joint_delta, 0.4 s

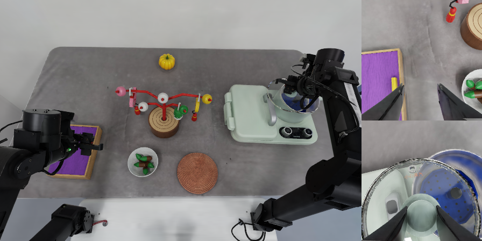R joints -18 97 92 -48 -3 0, 429 -434 209, 52 -17 -84, -29 -96 1, 30. L joints -10 51 61 -64 1 -1, 225 266 224, 56 -9 -82, -15 -99 0, 34. Camera 0 6 770, 46 -4 -89, -1 -100 4

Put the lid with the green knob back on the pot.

R444558587477498509470 L500500500500500500499
